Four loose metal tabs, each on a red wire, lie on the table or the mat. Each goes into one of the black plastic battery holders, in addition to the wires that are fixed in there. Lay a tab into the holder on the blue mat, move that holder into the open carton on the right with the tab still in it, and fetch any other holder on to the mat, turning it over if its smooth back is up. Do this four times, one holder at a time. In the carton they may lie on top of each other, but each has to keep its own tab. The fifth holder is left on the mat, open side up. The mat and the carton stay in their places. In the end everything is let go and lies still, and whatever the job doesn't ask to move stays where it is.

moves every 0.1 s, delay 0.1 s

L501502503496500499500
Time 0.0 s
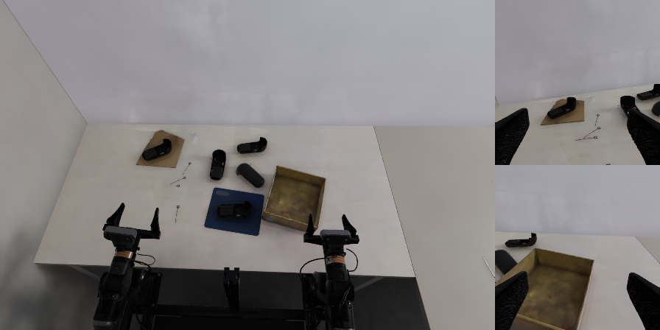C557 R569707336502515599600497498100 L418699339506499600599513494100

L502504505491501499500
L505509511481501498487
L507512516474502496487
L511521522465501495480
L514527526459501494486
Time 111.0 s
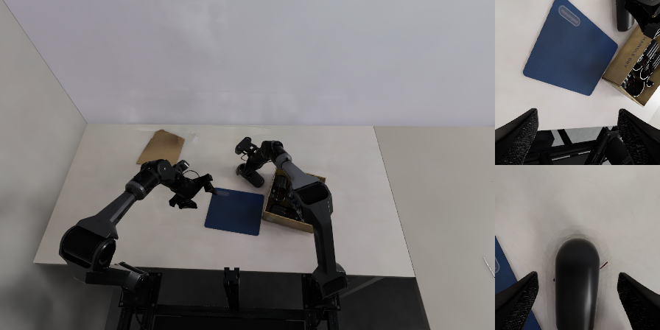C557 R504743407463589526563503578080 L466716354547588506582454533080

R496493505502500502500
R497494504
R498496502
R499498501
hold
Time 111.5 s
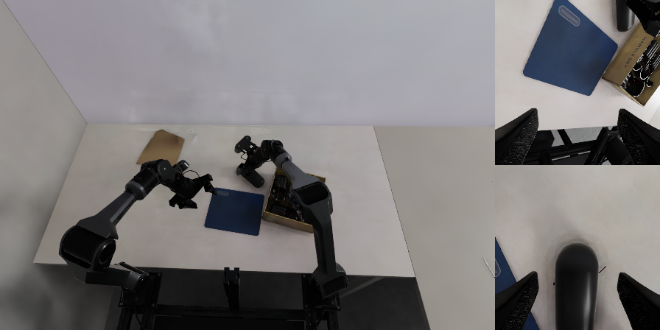C557 R503742408462588527563503578080 L466716354547588506582454533080

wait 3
R499508501500502500500
R497516501
R495528502500503500500
R494539501
R495539499
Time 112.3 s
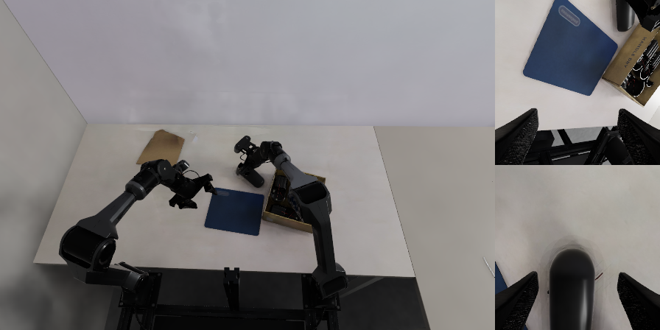C557 R502747411462587531564501576080 L466716354547588506582454533080

R496534498
R498521497498500499484
R500512497499500499484
R500507496499500500491
R500505496
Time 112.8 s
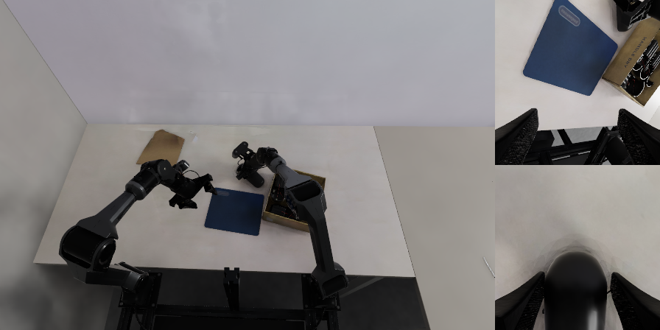C557 R500754411462587530565502576064 L466716354547588506582454533080

R501506495
R501506495
R501504496498500499491
R501502498499500499491
R500502498499500500479
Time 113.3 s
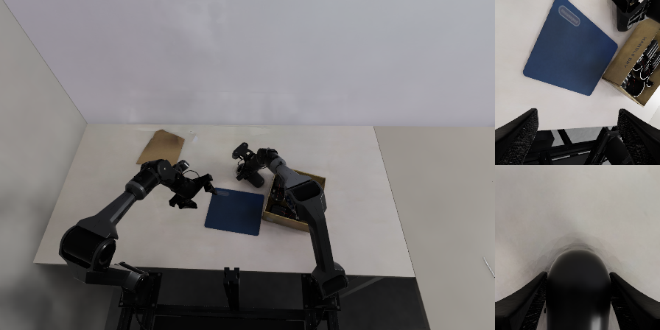C557 R500755410462588530565503576059 L466716354547588506582454533080

R500502499499500499480
R500496497499500499481
R499490494
R498479491
R497469488
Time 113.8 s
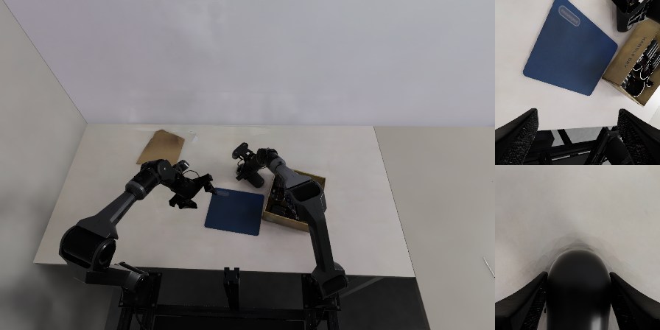C557 R500754409462588529566504575059 L466716354547588506582454533080

R496467490
R497471492
R499482495
R501490497
R502493499
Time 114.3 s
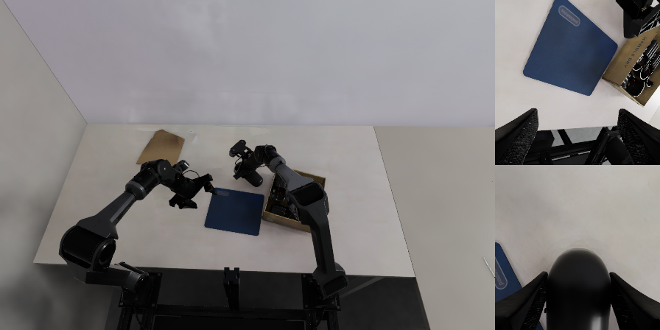C557 R498746406462588528565504576059 L466716354547588506582454533080

R502494500
R502494500
R501494500
R501494501
R501496500
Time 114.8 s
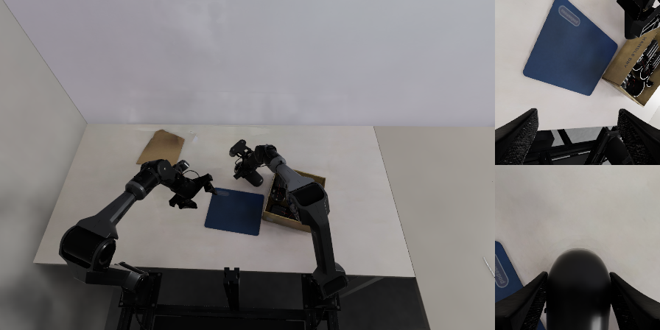C557 R498745406462588529565503576059 L466716354547588506582454533080

hold
hold
hold
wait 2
R500492500 L501495502500497497500
R500484500 L503491505499495494500
